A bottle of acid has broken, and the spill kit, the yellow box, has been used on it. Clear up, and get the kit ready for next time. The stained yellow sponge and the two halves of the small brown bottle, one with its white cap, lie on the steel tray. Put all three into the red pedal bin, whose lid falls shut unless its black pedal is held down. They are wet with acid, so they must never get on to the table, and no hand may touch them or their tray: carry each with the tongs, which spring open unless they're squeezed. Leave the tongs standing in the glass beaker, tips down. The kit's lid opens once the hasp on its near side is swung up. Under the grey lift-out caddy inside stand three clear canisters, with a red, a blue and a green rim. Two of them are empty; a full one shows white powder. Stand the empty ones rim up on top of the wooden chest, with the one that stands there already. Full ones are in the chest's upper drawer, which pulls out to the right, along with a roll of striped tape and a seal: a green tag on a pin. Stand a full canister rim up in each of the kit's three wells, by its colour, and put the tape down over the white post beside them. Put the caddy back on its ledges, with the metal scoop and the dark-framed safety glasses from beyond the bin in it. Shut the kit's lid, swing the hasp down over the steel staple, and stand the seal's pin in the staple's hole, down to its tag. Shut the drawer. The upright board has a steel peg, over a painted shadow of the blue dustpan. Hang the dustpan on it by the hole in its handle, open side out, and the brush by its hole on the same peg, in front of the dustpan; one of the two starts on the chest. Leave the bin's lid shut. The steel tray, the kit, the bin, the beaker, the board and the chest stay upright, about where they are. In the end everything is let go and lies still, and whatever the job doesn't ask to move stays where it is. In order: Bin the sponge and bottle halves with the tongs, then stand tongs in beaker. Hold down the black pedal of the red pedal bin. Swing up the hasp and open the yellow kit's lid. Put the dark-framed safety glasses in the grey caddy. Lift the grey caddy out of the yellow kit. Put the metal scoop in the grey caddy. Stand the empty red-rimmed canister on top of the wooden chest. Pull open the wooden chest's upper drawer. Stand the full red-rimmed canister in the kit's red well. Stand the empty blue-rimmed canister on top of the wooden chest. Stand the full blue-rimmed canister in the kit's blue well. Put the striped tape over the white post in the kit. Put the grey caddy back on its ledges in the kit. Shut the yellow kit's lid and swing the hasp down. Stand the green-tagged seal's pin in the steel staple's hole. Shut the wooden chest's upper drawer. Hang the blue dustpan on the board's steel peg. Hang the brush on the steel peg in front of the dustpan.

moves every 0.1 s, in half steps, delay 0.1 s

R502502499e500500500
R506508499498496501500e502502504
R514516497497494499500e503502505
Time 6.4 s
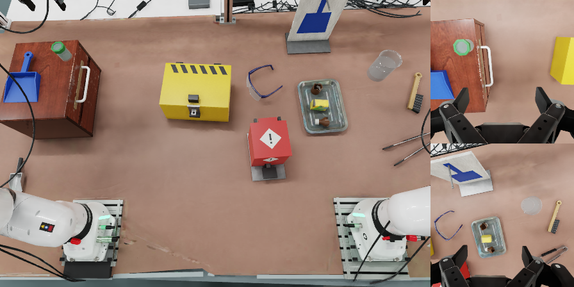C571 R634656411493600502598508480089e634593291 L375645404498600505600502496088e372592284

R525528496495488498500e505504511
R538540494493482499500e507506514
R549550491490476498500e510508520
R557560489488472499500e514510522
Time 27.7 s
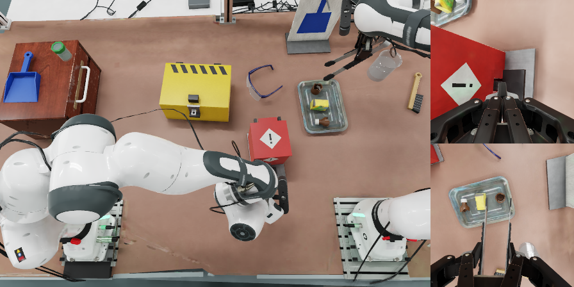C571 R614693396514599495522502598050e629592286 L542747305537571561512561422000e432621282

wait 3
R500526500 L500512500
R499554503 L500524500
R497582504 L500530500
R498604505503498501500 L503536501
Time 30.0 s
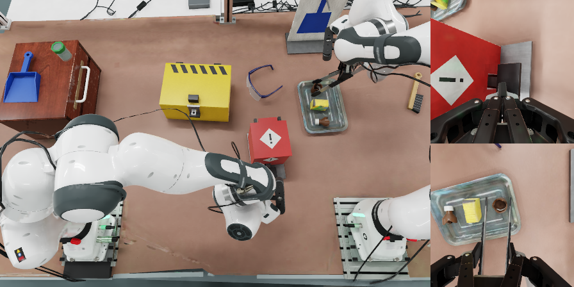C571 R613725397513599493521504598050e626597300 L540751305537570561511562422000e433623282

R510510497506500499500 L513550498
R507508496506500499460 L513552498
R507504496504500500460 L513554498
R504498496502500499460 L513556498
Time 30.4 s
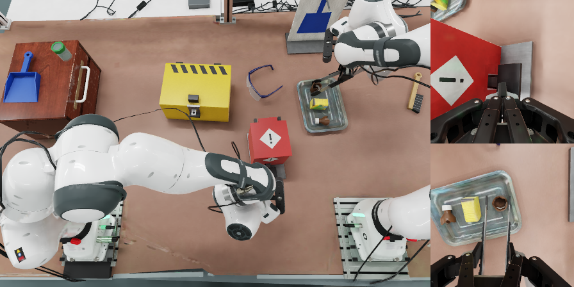C571 R614726397514599496521502598045e626597300 L540751305537570561511562422000e433623282

R504494494500500500460 L512558496
R503494492500500500460 L512560496
R503494492500500500460 L512560496
R501494493 L512562496
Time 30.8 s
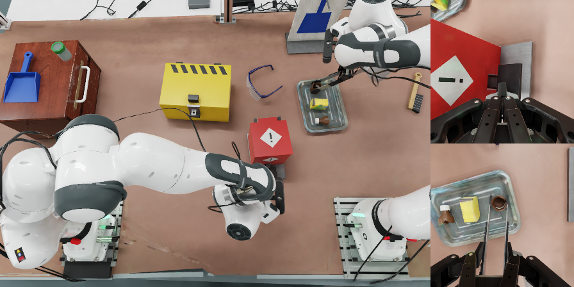C571 R614727397514599496521501598042e626597300 L540752305537570561511562422000e434623282

R502494495 L512562496
R501494497 L513562498
R500494500 L513562498
R499496503 L513562498
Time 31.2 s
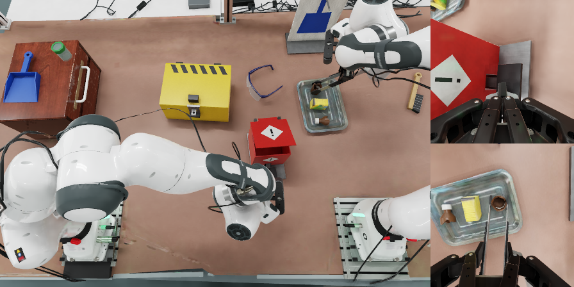C571 R614726396514599496521501598042e627597299 L540753305537570561511562422000e434624283

R499496503 L513562498
L513560498
L513558498
L513552498
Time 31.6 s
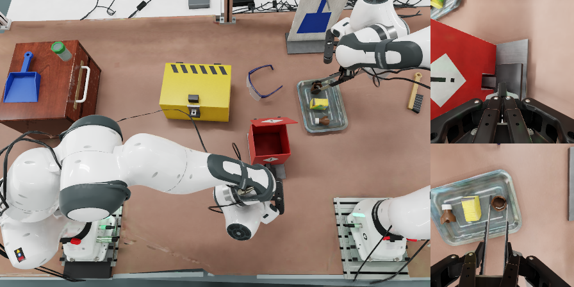C571 R614726396514599496521501598042e627597299 L540755305537570561511561422000e435625283

L513548500
L513542500
L513540500
L513536500
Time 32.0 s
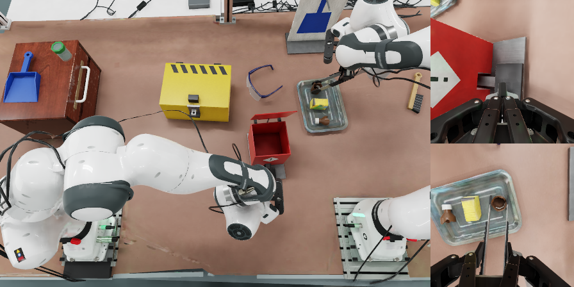C571 R614726396514599497521501598042e627597299 L540757305537571561511561422000e436626283

L513530498
L504530498
L497530499
L496530500
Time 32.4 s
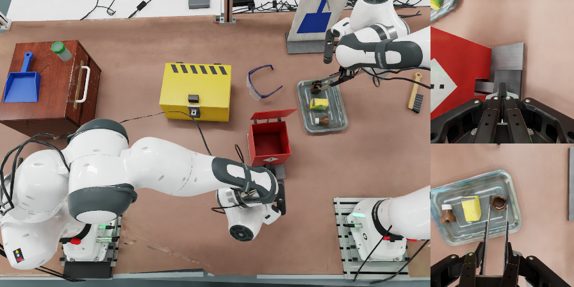C571 R614726396514599496521501598042e627597299 L542757305538569561512562423000e437628282

L496530500
R498472501 L496530500
R498444501 L496530500
R495400494500506500490 L496530500
R490368485500512500490 L496530500
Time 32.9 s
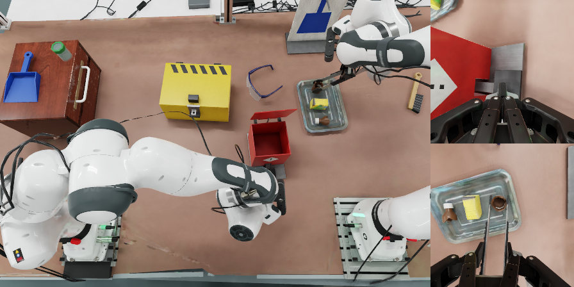C571 R615722396514599496521501598042e627596297 L542757305538569561512562423000e437628282

R479350468501522502490 L496530500
R468344454500530504490 L496530500
R451364426501536506490 L496530500
R441382406501542506490 L496530500
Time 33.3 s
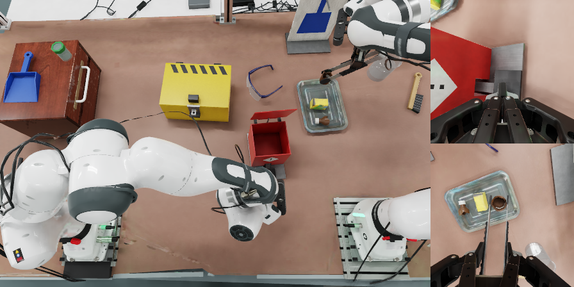C571 R614700392516599494532501595042e628592286 L542757305538569561512562423000e437628282

R438426399500538504490 L496530500
R439460397500534504490 L496530500
R442488399500528504490 L496530500
R455502420501522506490 L494530501
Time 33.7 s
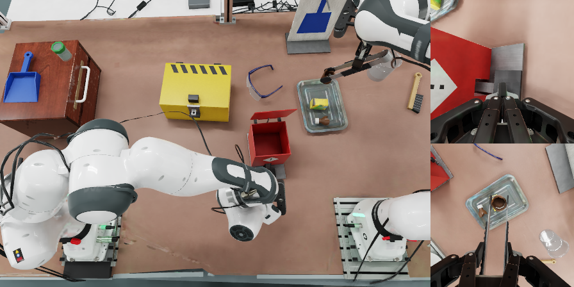C571 R606685378514599492550500586042e630589272 L542757305538569561512562423000e437628282

R457504419501522506490 L494530501
R455502415501522506490 L494530501
R450498406501524506490 L496530500
R455498420501520506490 L494530501
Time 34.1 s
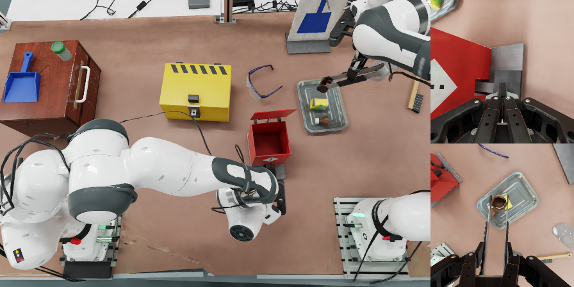C571 R602684368513599490558500581042e631588265 L542757305538569561512562423000e437628282

R455496415503520505490 L494530501
R454494413503522505490 L494530501
R450494405501524506490 L494530501
R457496419501520506490 L494530501
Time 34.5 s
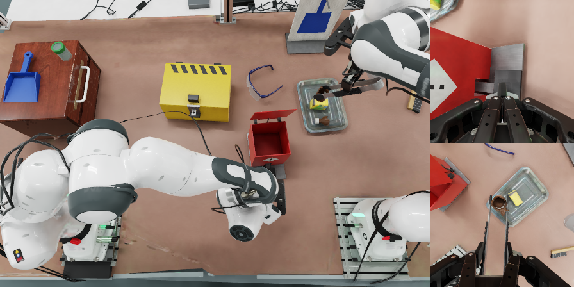C571 R596683355512599489567500574042e632589255 L542757305538569561512562423000e437628282

R457496419503520505490 L494530501
R455496415503522505490 L494530501
R450496406501526506490 L496530500
R458496421501520506490 L494530501
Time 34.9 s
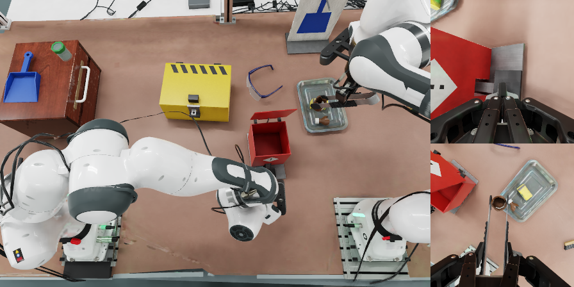C571 R591681344511599488575500566042e633590247 L542757305538569561512562423000e437628282

R458496421503520505490 L494530501
R456494417503522505490 L494530501
R450494409503526505490 L494530501
R457496423503520505490 L496530500
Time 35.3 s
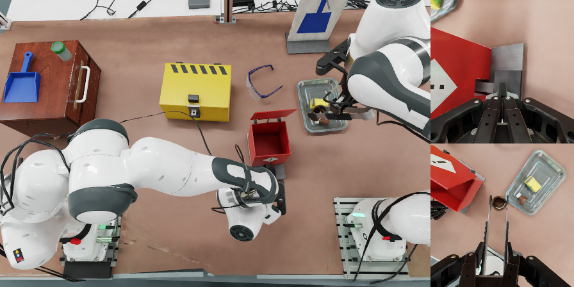C571 R586680333510599487582499558042e635592239 L542757305538569561512562423000e437628282

R450496427504522507490 L496530500
R441498427502524508490 L494530501
R430498423502528508490 L494530501
R440498439501524506490 L494530501
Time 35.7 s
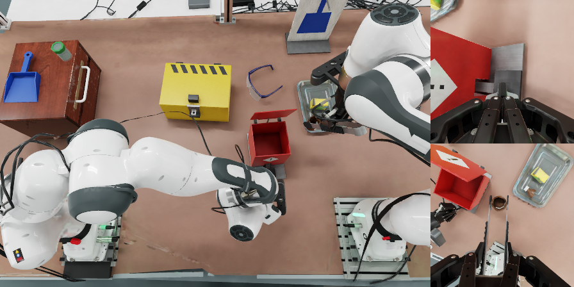C571 R578679323508599486588499548042e636594233 L542757305538569561512562423000e437628282

R431500452501524506490 L494530501
R419502460501526506490 L494530501
R405502463499530507490 L494530501
R414498476499524507490 L494530501
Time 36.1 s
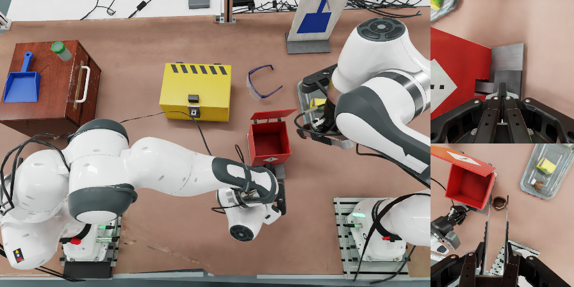C571 R570679315507599486593498536042e636595231 L542757305538569561512562423000e437628282

R403498486499524507490 L494530501
R394500495497526508490 L494530501
R380502498495528507490 L494530501
R395504501495524507490 L494530501
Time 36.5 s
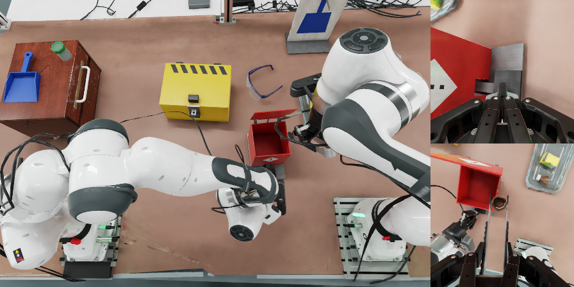C571 R561678312506599488597498526042e634595231 L542757305538569561512562423000e437628282

R393512505492524506490 L494530501
R390518509493526508490 L494530501
R399518508493522508490 L494530501
R413540510493518508490 L494530501
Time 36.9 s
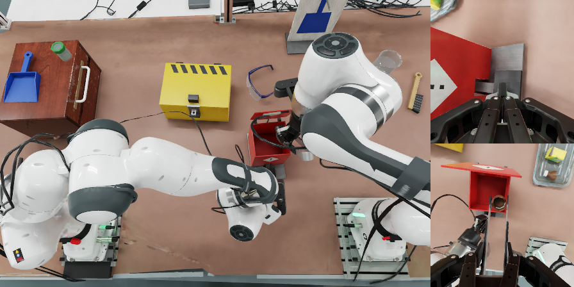C571 R549680311505599487599497515042e630592237 L542757305538569561512562423000e437628282

R428560512493514508490 L494530501
R442580518495510507490 L494530501
R454592519495508507490 L494530501
R466594522495506507490 L494530501
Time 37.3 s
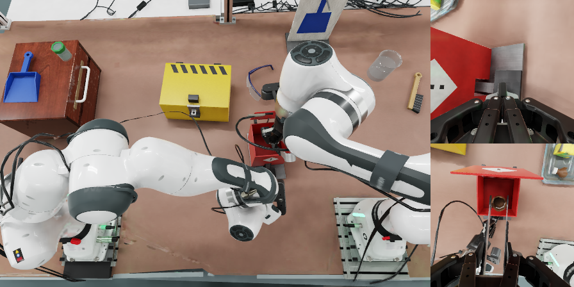C571 R541689313503599486600498509042e625591246 L542757305538569561512562423000e437628282

R474590524496504506490 L494530501
R479564520498504505490 L494530501
R480556522 L494530501
R480548522 L494530501
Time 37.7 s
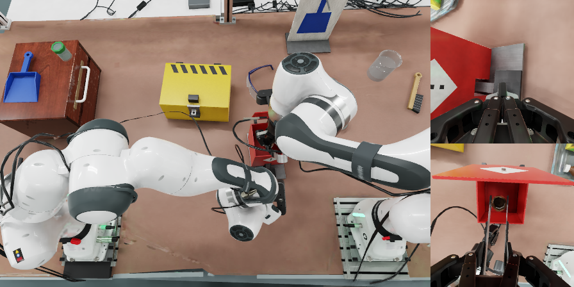C571 R539699314502599484600500508042e623590252 L542757305538569561512562423000e437628282

R481544521 L494530501
R483542520 L494530501
R485540519 L494530501
R485536519 L494530501
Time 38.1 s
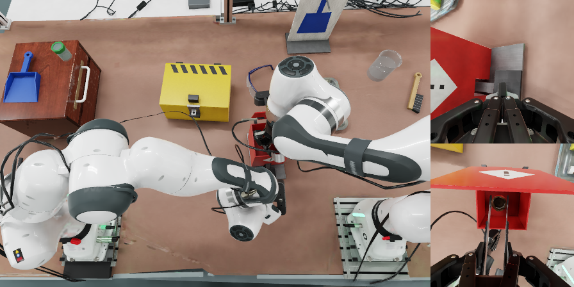C571 R538705316501599484600500509042e621589256 L543757305538569561512562423000e437628282

R486534516 L494530501
R485532514 L494530501
R485530514 L494530501
R484530513504502503490 L494530501
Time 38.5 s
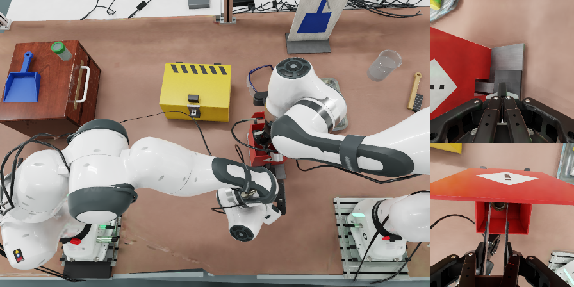C571 R538707318501599484600500509042e620589259 L543757305538569561512562423000e437628282

R486528512 L494530501
R488524511 L494530501
R488518508 L494530501
R489516510 L494530501
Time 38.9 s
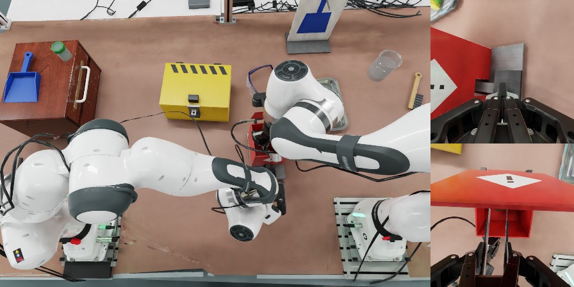C571 R538710318502599485600500509042e620589261 L543757305538569561512562423000e437628282

R488514508 L494530501
R488514508 L494530501
R488514508 L494530501
R490512507 L494530501
R493508504 L494530501
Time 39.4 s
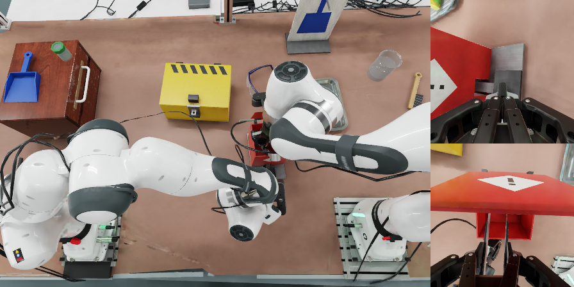C571 R537710319501599486600500508042e619589262 L543757305538569561512562423000e437628282

R496504502 L494530501
L494530501
L494530501
R500496500 L494530501
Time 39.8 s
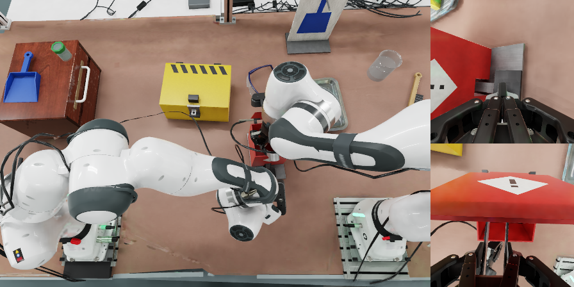C571 R536712319500599486600501508042e619589263 L543757305538569561512562423000e437628282

R500496500 L494530501
R500496500 L494530501
R500496500 L494530501
R500496500 L494530501
R500496500 L494530501
R500496500 L494530501
R500496500 L494530501
R500496500 L494530501
R500496500 L494530501
L494530501
L494530501
L494530501
L494530501
R502498499500500500514 L494530501
R502498499500500500508 L494530501
R502498499500500500508 L494530501
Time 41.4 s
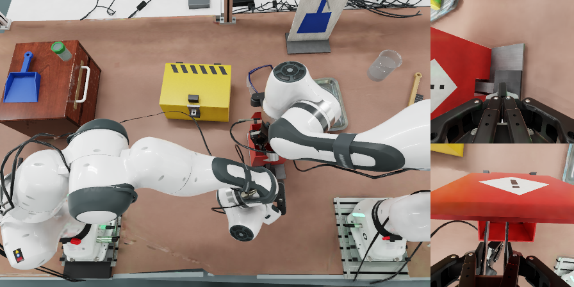C571 R536711319500599486600501508048e619589263 L543757305538569561512562423000e437628282

L494530501
L494530501
L494530501
L494530501
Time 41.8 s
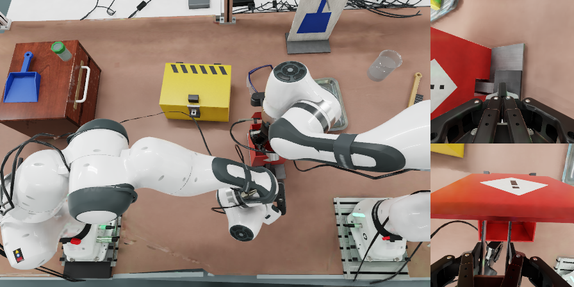C571 R536711319500599486600501508050e619589262 L543757305538569561512562423000e437628282

L494530501
L494530501
L494530501
L494530501
R501476493 L494530501
R502450486 L494530501
R501408475498500501500 L494530501
R496374466 L494530501
R503362465497498504500 L494530501
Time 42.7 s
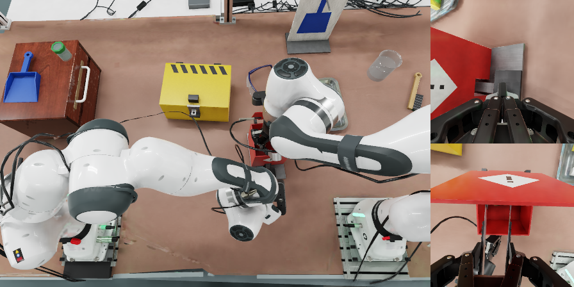C571 R537703317502599485600499507050e621590257 L543757305538569561512562423000e437628282

R511364463498494505500 L494530501
R537398475498486505500 L494530501
R558430486498478505500 L494530501
R558462495496478506500 L494530501
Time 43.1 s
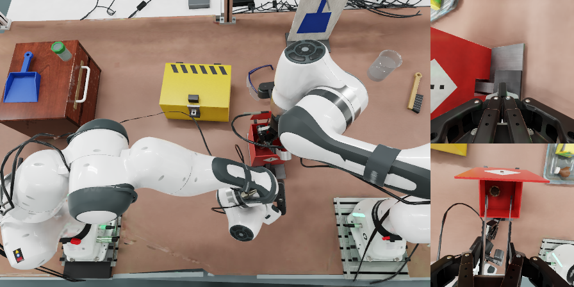C571 R542684313504599486599498511050e626591245 L543757305538569561512562423000e437628282

R570484501496476506500 L494530501
R578498503496474506500 L494530501
R589504502496472506500 L494530501
R570504501498478505500 L494530501
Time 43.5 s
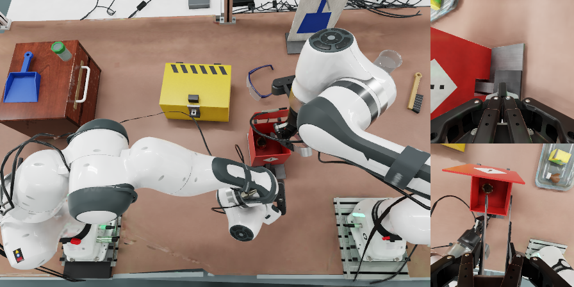C571 R552681314504599485598499520050e629592239 L543757305538569561512562423000e437628282

R574504505501476506500 L494530501
R579502510502474504500 L494530501
R592502514504470503500 L494530501
R572504510504476503500 L494530501
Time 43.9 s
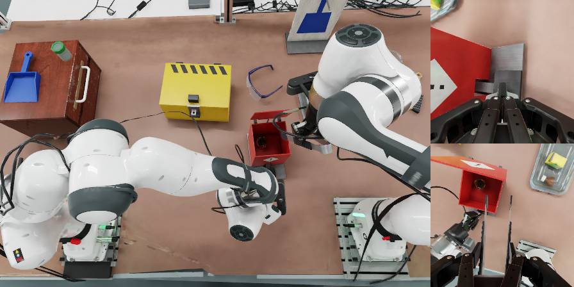C571 R565681315505599485595500532050e633594233 L543757305538569561512562423000e437628282

R571506520504472503500 L494530501
R572508531503466501500 L494530501
R579510541501462502500 L494530501
R574514554499460503500 L494530501
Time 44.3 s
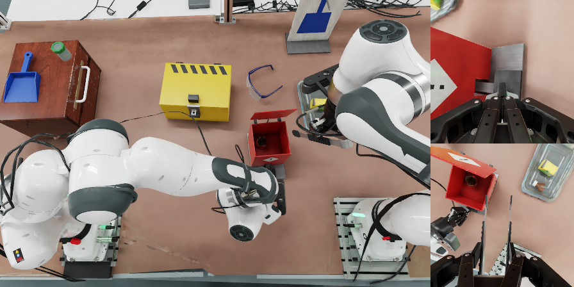C571 R574680319506599487590500543050e636595230 L543757305538569561512562423000e437628282

R567516567499460503500 L494530501
R557518572501460502500 L494530501
R549522583501460502500 L494530501
R545528589498458501500 L494530501
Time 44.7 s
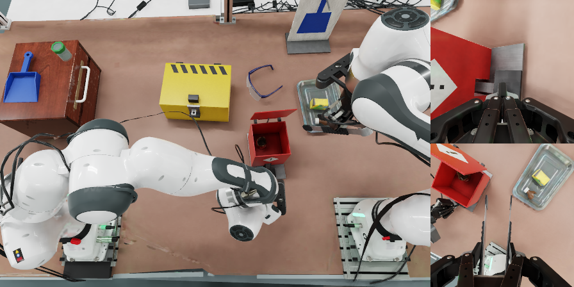C571 R586680328508599489580500560050e638594232 L543757305538569561512562423000e437628282

R543532595497460499500 L494530501
R542532600496460500500 L494530501
R542528604496460500500 L494530501
R539524604496460500500 L494530501
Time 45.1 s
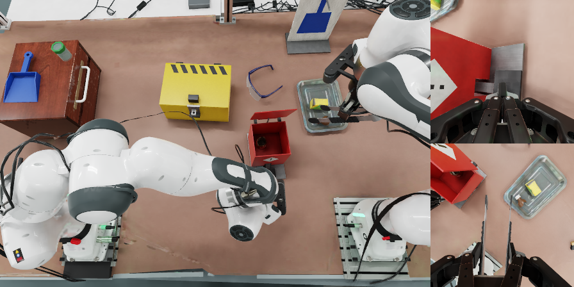C571 R594683339510599491567500574050e637592238 L543757305538569561512562423000e437628282

R540522605496460500500 L494530501
R541522607497460499500 L494530501
R540522605497460499500 L494530501
R541524607497460499500 L494530501
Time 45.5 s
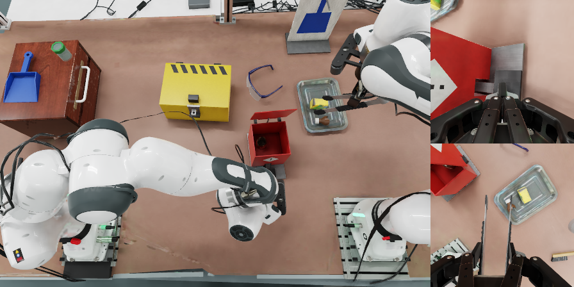C571 R602685351511599493552500585050e636590246 L543757305538569561512562423000e437628282

R541526607497458499500 L494530501
R542526606497460499500 L494530501
R542536604497460499500 L494530501
R543546604496460497500 L494530501
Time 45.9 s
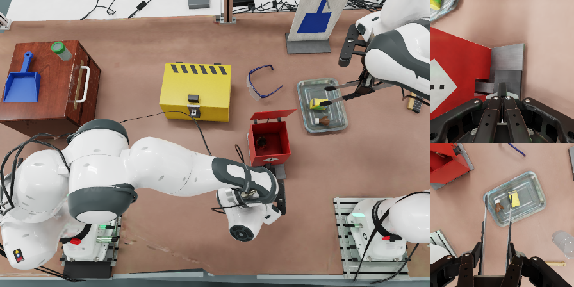C571 R609686363512599495536500593050e635589255 L543757305538569561512562423000e437628282

R536548594496466497500 L494530501
R530562581496470497500 L494530501
R523570571496476497500 L494530501
R516562554496482497500 L494530501
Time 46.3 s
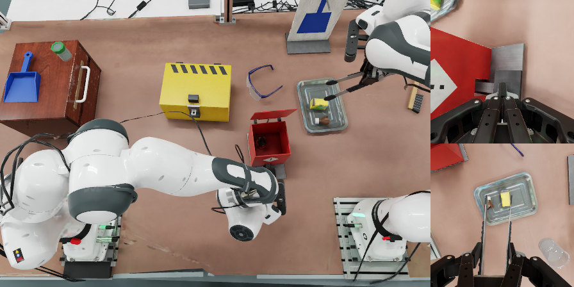C571 R613691371513599497524500597050e634588262 L543757305538569561512562423000e437628282

R511560544497486499500 L494530501
R509556536499488498500 L494530501
R507548532499490498500 L494530501
R506548526499490498500 L494530501
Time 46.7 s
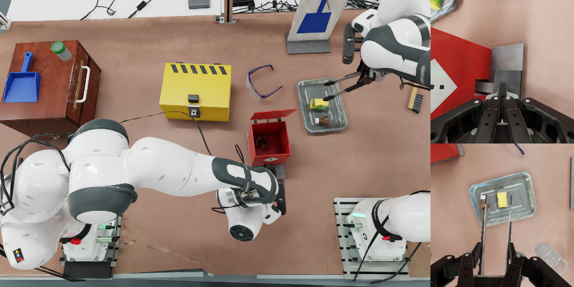C571 R615698376513599497519501598050e632588268 L543757305538569561512562423000e437628282

R506548521499492498500 L494530501
R507548519499492498500 L494530501
R508548516499492498500 L494530501
R507548514499494498500 L494530501
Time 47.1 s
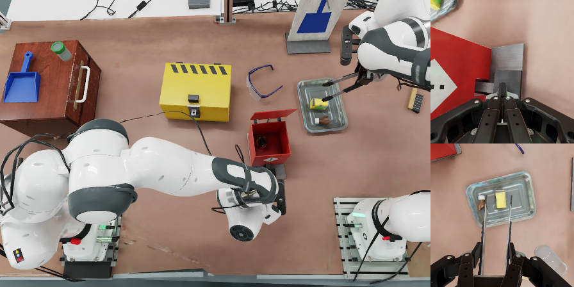C571 R615701377513599497518501598050e632588270 L543757305538569561512562423000e437628282

R507544514499494498500 L494530501
R507542514499494498500 L494530501
R506540512499494498500 L494530501
R506536512499494498500 L494530501
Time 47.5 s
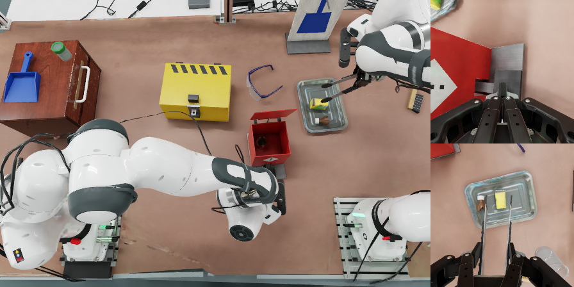C571 R615703377513599496518501598050e632589272 L543757305538569561512562423000e437628282

R506534512 L494530501
R506530512 L494530501
R506528512 L494530501
R506528512 L494530501
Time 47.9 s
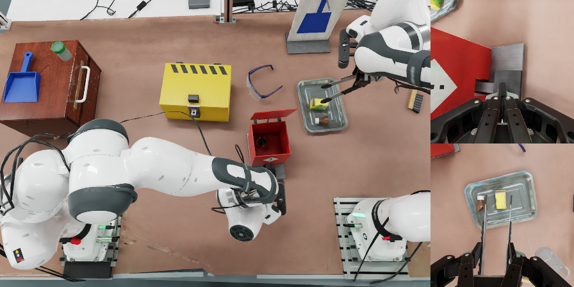C571 R615704377513599496518501598050e631589273 L543757305538569561512562423000e437628282

R506528512 L494530501
R507526510 L494530501
R505518506 L494530501
R502508504 L494530501
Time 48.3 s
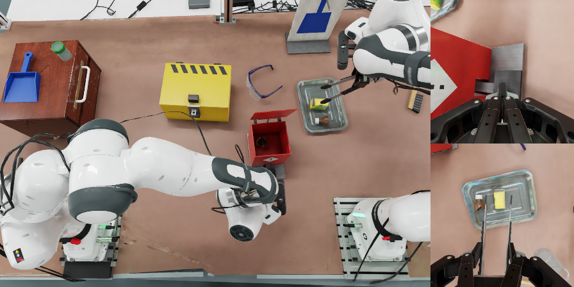C571 R616708378514599496516501599050e631589274 L543757305538569561512562423000e437628282

L494530501
R498494501 L494530501
R498492501 L494530501
R498492501 L494530501
R498492501 L494530501
R500492500 L494530501
R500494500 L494530501
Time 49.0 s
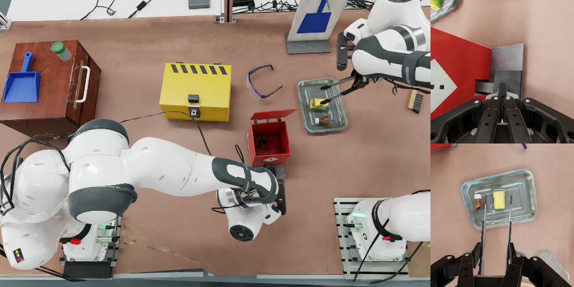C571 R616708379514599496515501599050e631589275 L543757305538569561512562423000e437628282

R499494498 L494530501
R500496496 L494530501
R500496496 L494530501
R500498496 L494530501
R500498496 L494530501
R500498496 L494530501
R500500496 L494530501
R500500496 L494530501
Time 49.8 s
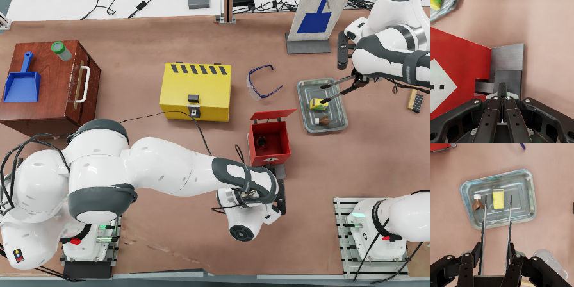C571 R616708379514599497516501599050e631589275 L543757305538569561512562423000e437628282

L494530501
L494530501
L494530501
R495518503499496494500 L494530501
R489534510499492489500 L494530501
R486552512498490487500 L494530501
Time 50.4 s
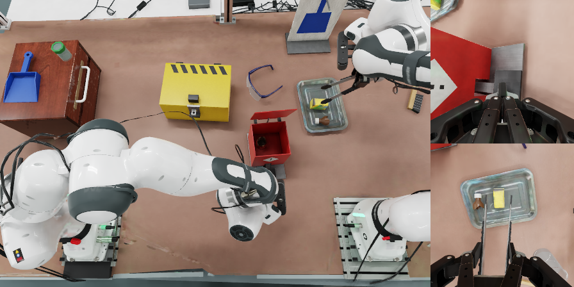C571 R616708379516599497513501599050e630589276 L543757305538569561512562423000e437628282

R484570513496494488500 L494530501
R487564513498498492500 L494530501
R488564515 L494530501
R490556516 L494530501
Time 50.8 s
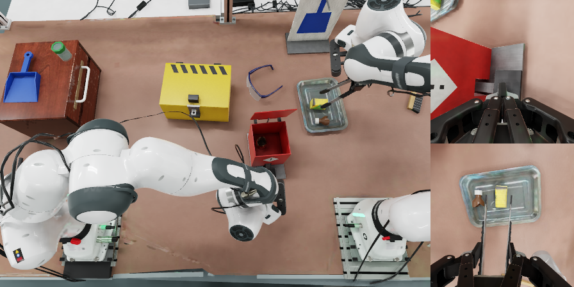C571 R615713378521598496509502600050e629590279 L543757305538569561512562423000e437628282

R491546513 L494530501
R492544511 L494530501
R493542508 L494530501
R493540508 L494530501
